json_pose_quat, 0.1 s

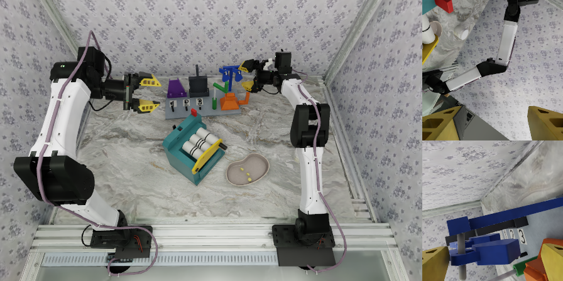R 633 -136 131, 43 84 -33, -22 -26 -94, 74. L 336 156 353, 13 -94 -31, 56 -19 81, 49. Camera -112 -3 855, 50 1 -86, 0 -100 -1
{"right": {"position": [0.633, -0.136, 0.131], "rotation": [0.566, -0.786, 0.220, -0.115], "gripper": 0.074}, "left": {"position": [0.336, 0.156, 0.353], "rotation": [0.574, 0.761, 0.276, -0.120], "gripper": 0.049}}

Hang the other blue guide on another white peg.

{"right": {"position": [0.627, -0.151, 0.148], "rotation": [0.573, -0.783, 0.207, -0.124]}, "left": {"position": [0.335, 0.156, 0.353], "gripper": 0.050}}
